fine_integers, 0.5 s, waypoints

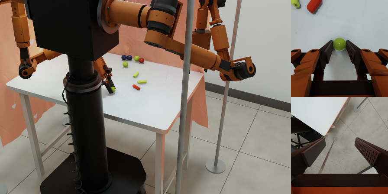R 282 -413 270, -1 0 -100, 65 -76 -1, 72. L 314 65 24, 10 -39 -91, -97 -26 0, 33. Camera -1054 -867 1056, 74 39 -55, 47 -88 0
28185,-41339,27003,-29406,-10817,145,7225,31438,6508,2388,22628,-17302,4741,3343

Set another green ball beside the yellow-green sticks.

28180,-41340,26997,-29401,-10813,160,7225,31334,6518,2239,22627,-17308,4784,4822
